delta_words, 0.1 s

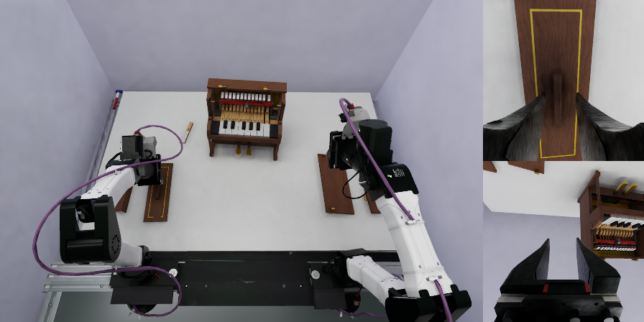R 275 695 444, -14 59 80, -99 0 -17, 36. L -287 921 468, 9 87 49, 99 -11 3, 30. Camera 971, 1 86 51, 100 -1 0

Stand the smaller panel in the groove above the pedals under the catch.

R right 0 open 1 L right 1 down 16 away 2 tipaway 1 open 1
